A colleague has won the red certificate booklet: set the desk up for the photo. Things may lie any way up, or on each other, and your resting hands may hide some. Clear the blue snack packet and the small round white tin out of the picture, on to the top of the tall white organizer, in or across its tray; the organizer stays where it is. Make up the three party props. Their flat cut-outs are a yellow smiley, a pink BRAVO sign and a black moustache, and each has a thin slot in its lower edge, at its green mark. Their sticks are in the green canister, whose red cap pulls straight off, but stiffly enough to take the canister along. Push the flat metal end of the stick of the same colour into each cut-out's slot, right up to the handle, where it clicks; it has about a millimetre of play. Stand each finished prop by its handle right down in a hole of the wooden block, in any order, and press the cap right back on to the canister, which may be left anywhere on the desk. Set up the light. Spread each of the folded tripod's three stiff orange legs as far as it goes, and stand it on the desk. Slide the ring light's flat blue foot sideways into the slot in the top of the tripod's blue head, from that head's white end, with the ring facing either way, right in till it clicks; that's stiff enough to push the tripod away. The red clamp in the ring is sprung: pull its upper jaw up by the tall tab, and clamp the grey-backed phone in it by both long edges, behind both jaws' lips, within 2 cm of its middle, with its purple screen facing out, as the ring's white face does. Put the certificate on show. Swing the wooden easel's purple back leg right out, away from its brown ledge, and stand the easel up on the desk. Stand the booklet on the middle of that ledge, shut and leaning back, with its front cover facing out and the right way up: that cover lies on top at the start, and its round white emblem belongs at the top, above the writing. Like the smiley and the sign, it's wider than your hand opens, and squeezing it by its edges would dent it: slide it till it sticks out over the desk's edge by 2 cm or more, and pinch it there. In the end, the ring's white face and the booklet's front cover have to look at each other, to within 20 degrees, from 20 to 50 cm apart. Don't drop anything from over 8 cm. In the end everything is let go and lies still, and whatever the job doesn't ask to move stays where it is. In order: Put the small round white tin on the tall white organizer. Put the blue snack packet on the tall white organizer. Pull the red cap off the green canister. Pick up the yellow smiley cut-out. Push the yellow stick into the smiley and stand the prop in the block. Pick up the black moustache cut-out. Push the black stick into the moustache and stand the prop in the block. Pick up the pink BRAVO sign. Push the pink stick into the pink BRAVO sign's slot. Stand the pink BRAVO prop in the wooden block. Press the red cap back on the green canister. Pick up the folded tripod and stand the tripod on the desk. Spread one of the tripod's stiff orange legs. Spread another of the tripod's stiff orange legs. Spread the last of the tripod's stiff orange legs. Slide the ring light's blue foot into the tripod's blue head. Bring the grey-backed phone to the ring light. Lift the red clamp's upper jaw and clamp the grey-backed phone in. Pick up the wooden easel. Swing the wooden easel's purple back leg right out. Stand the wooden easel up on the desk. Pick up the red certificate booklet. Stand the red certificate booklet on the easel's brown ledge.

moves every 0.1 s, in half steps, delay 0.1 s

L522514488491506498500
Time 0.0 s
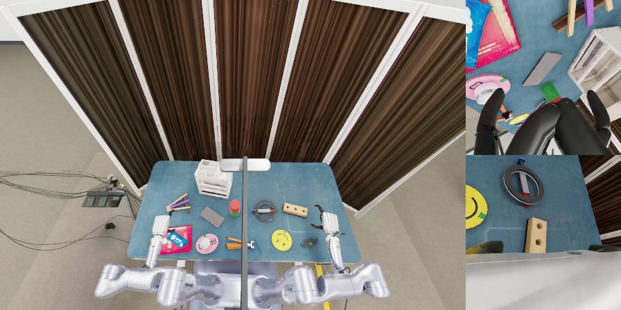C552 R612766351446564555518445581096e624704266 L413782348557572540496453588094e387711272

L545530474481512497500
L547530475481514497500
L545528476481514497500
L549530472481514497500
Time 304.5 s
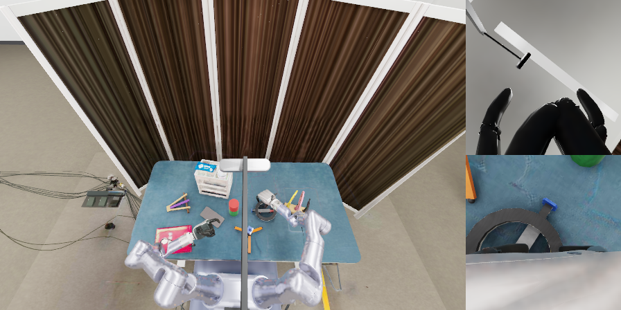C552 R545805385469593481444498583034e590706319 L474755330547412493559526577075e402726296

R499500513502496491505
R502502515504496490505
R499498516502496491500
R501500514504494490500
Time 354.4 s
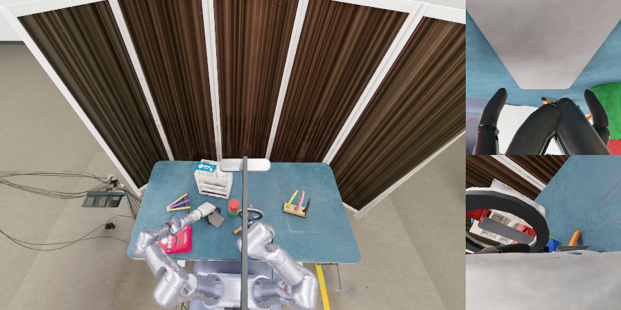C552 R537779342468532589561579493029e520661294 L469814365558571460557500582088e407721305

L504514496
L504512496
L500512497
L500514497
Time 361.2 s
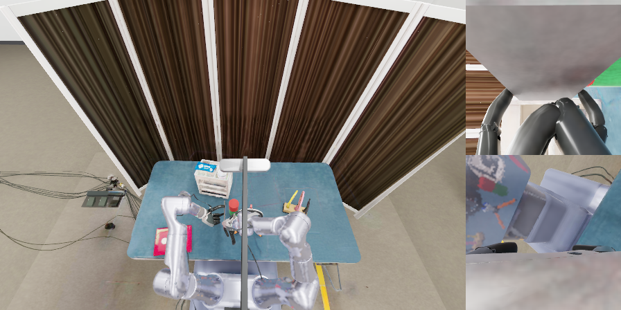C552 R497758317492574433456557569064e547647297 L485778363569513571497599485075e450674325

R503500500500490497500 L504490498493494499490
R501500501501492499505 L503492500494494497490
R503500500503486497505 L503490503491488498490
R500498500501482496500 L504488501490488496490
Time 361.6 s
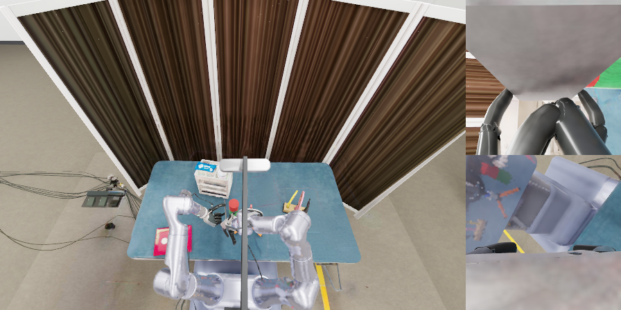C552 R497758317501575434450558565065e548647299 L486776363563517576501597478075e452673325

R501498501501482496500e509510516 L504488501490488496490
R501500501500490497500 L501492501493492499490
L501496501
hold
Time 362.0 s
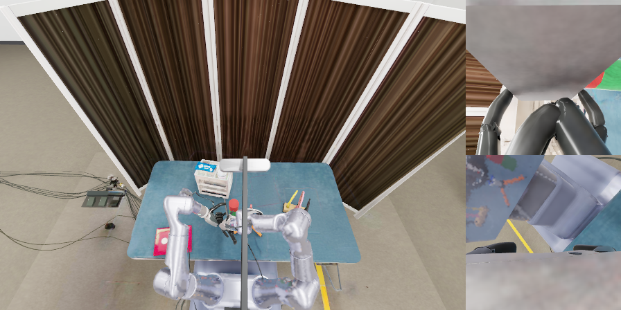C552 R498758317510575435445558560066e549649301 L487774364558520579504596472076e453671324

hold
hold
R503500500503484497506 L503490503491488498490
R504498501505468494506 L510480504480474495490
R503498503505464491506 L510482501487484496490
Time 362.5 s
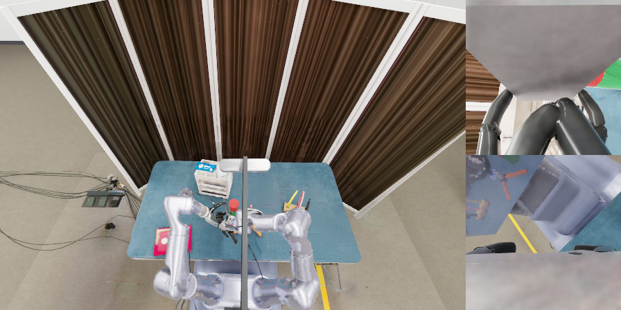C552 R498758317517576437441559555068e550649301 L487773364552524582507594467076e453671324

R504498504505464491505 L506492500
R506500503504464493506
R506500505504466493505
R505498507505466494506
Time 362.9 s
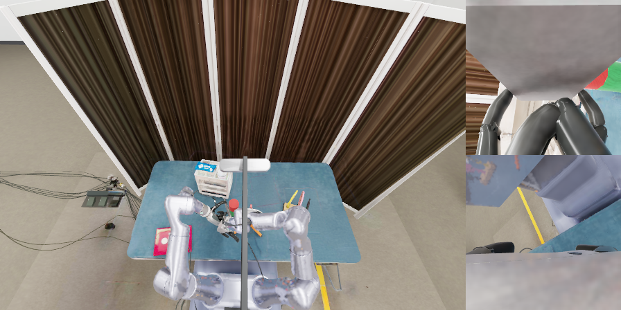C552 R499757318538577448431561539071e550651304 L489771364550526583510593465076e455669323

R505498507507464493505
R506500508505464491506
R503500508505464491505
R503500508505466494506
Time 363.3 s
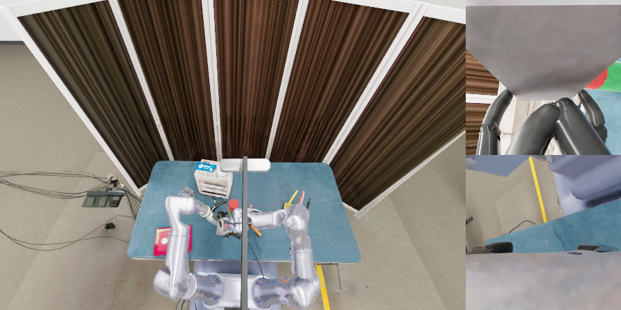C552 R501757320555576465426564522075e551653307 L489771364550526583510593464076e455669323

R502500510505464494505
R503500511505464491506
R503500511505466491505
R502500513507466493506e507518517
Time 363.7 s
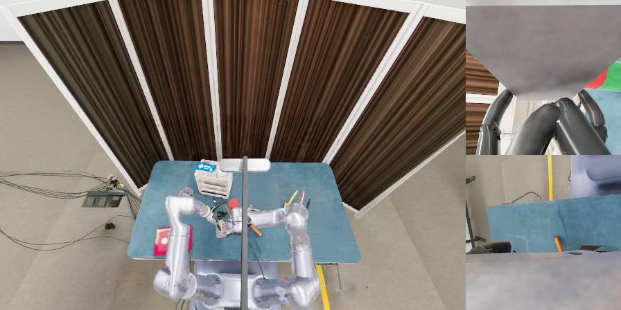C552 R501757323566573486426568505079e552656309 L488771364550527583510593464076e455669323

R501500514507464493505e508520518
R501500514507464493506
R501500511507466493505
R499500513507464493505
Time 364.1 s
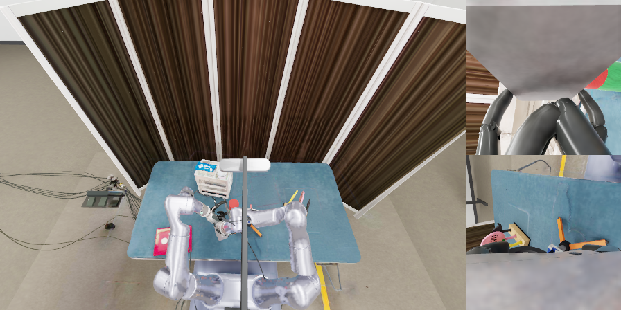C552 R502757325571570508431572489083e552659312 L488771364550527583510593464076e455669323

R496500513507464493500
R496500513507466493500
R496502513507464493500
R496502513507464493500
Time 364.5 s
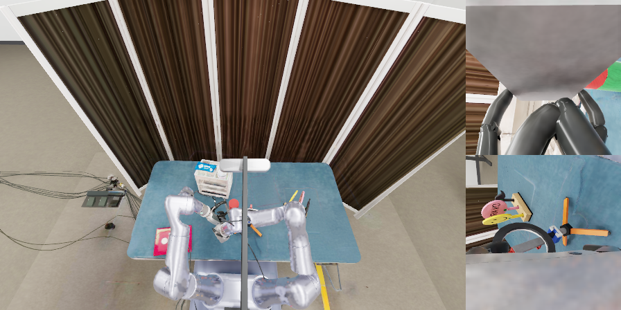C552 R501757328570564532441576474085e552661314 L488771364549527583510593465076e455669323

R496502513507464493500
R495502512507464493500
R496502510505466491500
R496502510505464491500
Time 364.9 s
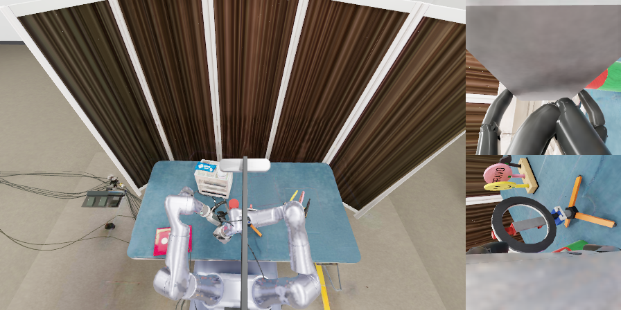C552 R500757331561558553454581464085e552663315 L488771364549527583510593465076e455669323

R495504512507464493500e502520513
R495504509508466491500
R495504506507464490500
R493504507507464490500
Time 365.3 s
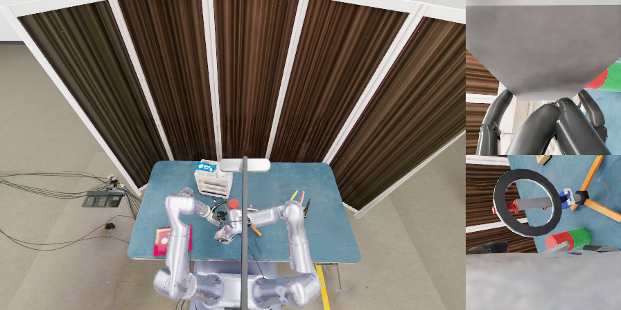C552 R498758333547552571470586458085e552666317 L488771364549527583510593465076e455669323

R493506507507466493500
R493506507507464493500
R495506503507464490500
R495506503507464490500
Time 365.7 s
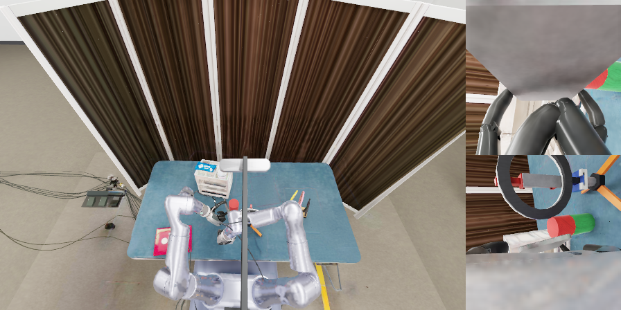C552 R497758335529545584488589456085e552668318 L488771364549527583510593465076e455669323

R493506505508464491500
R493508505508466491500
R493508505507464490500e502518510
R500504503504480493500e503514508
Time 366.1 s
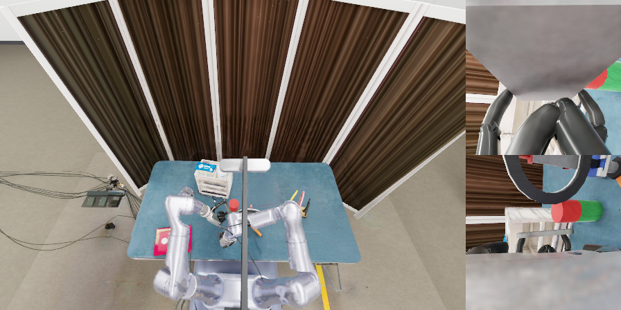C552 R495760336507539592506592461085e551670319 L488771364549527583510593465076e455669323

R501502501
hold
hold
hold
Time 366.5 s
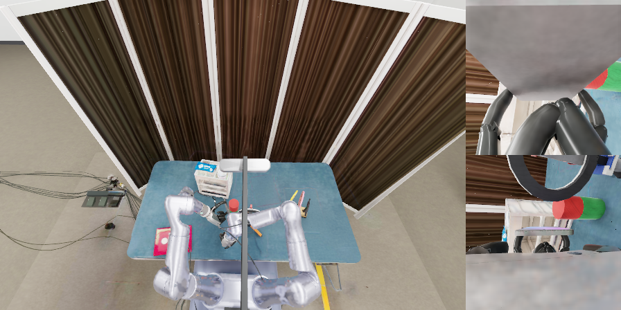C552 R495760336503538592510592462085e552672320 L488771364549527583510593465076e455669323

hold
R501506517500498503500
R503510532
R506510532
R503510524
R501508520
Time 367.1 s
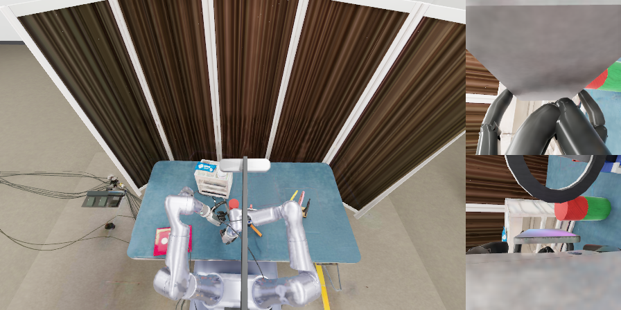C552 R495762342502538593509592462085e554673321 L488771364549527583510593465076e455669323

R501508517
R502506513
R503504508
R502504510
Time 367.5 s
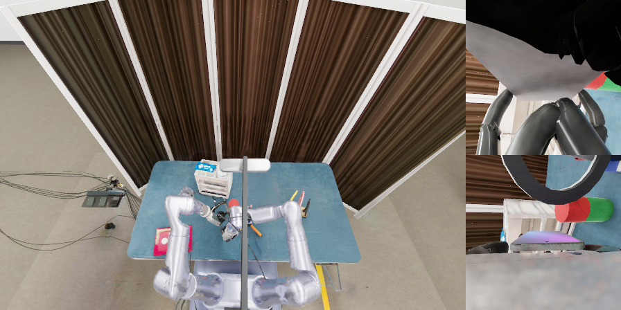C552 R495763345502538593509592462085e554675322 L488771364549527583510593465076e455669323

R499506513
R501506514
R500504508
R500502503500500500460
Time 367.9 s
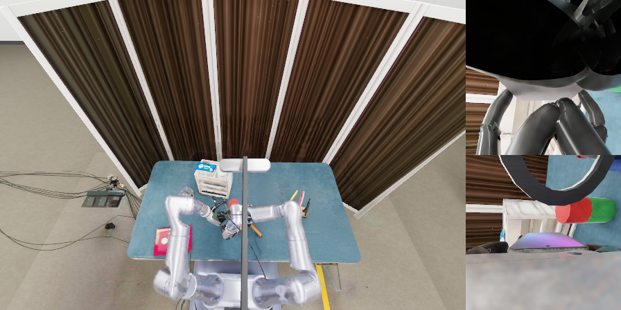C552 R495764347502538593509592462085e554676322 L488771364549527583510593465076e455669323

R500502500500498500460
R500500500500498500460
R500500500500500500460
R500500500500500500460
